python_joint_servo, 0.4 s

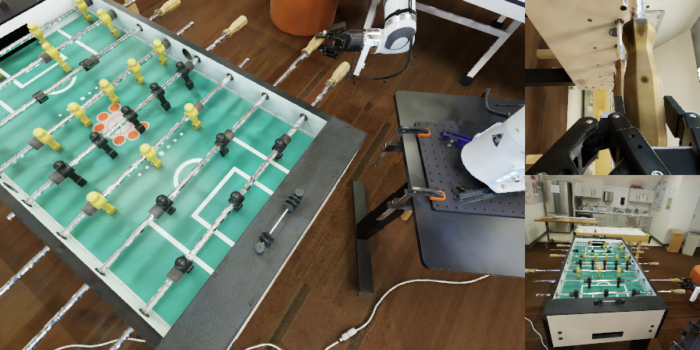R joints -52 66 -18 -97 120 84 -67, 466 -497 74, 100 8 0, 1 -2 100, 41. Camera 601 428 763, 3 -45 -89, -100 -8 0
arm.servo_j([-0.901, 1.158, -0.322, -1.691, 2.102, 1.472, -1.174])
arm.gripper.move(0.041)

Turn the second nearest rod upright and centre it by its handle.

arm.servo_j([-0.909, 1.161, -0.322, -1.692, 2.104, 1.469, -1.188])
arm.gripper.move(0.053)
